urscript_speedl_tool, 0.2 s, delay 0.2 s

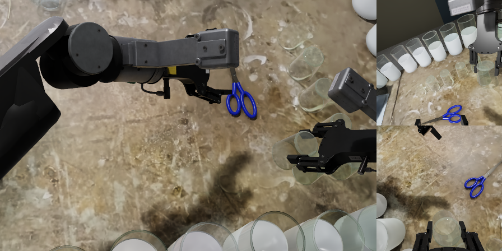R 339 714 270, -51 83 24, 50 7 86, 45. L 191 660 371, 82 49 30, 11 37 -92, 70. Camera 864, 19 91 37, 98 -21 0

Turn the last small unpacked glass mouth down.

speedl(in_tool([-0.064, 0.002, 0.129, 0.03, -0.14, -0.21]), a=5) # right
rq_move(255) # right
speedl(in_tool([0.004, 0.002, 0.000, 0.00, 0.01, -0.01]), a=5) # left
rq_move(0) # left
